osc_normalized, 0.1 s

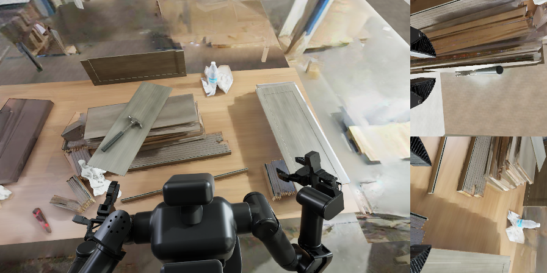R 267 -437 334, 73 32 -60, 41 -91 0, 105. L 270 386 252, 99 -17 -3, 1 -10 99, 30. Camera -175 -42 1289, 55 -3 -83, -8 -100 -2

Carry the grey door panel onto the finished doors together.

[0.000, 0.000, 0.000, 0.000, 0.000, 0.000, -1.00, 0.005, -0.019, -0.006, -0.036, -0.004, 0.020, 0.44]
